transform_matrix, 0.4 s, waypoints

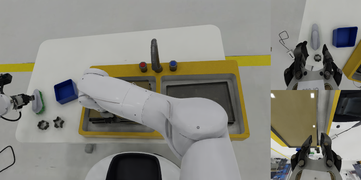R 387 14 120, 0 1 -100, -100 3 0, 29. L 471 431 110, 48 15 -87, 31 -95 1, 49. Camera 145 -211 867, 42 17 -89, 4 -98 -17
right matrix: -0.029 -1.000 0.001 0.387 -0.999 0.029 0.013 0.014 -0.013 0.000 -1.000 0.120; gripper: 0.029
left matrix: 0.824 0.309 0.476 0.471 0.270 -0.951 0.150 0.431 0.499 0.005 -0.867 0.110; gripper: 0.049

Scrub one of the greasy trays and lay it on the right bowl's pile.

right matrix: -0.028 -1.000 0.002 0.386 -1.000 0.028 0.002 0.012 -0.002 -0.002 -1.000 0.087; gripper: 0.028
left matrix: 0.824 0.308 0.475 0.471 0.269 -0.951 0.150 0.431 0.498 0.005 -0.867 0.110; gripper: 0.048
